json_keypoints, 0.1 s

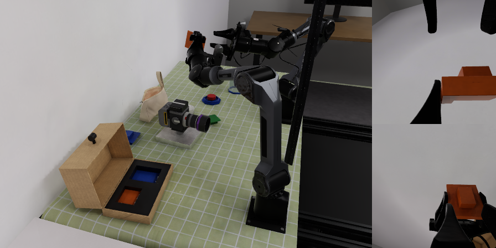R 284 -136 373, 92 33 20, 25 -14 -96, 41. L 350 -98 366, 31 -93 22, 22 -16 -96, 68. Camera 0 1059 745, 27 -81 -52, -95 -32 0
{"right": {"points": [172.6, -175.6, 349.7, 275.9, -132.2, 402.5, 291.2, -140.6, 344.1]}, "left": {"points": [312.7, 13.2, 339.7, 359.4, -104.7, 324.0, 340.0, -90.9, 408.6]}}

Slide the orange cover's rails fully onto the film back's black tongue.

{"right": {"points": [174.9, -172.8, 347.9, 277.9, -129.1, 400.8, 293.7, -138.5, 342.4]}, "left": {"points": [309.4, 11.7, 350.0, 348.5, -103.9, 357.7, 336.5, -95.6, 402.1]}}
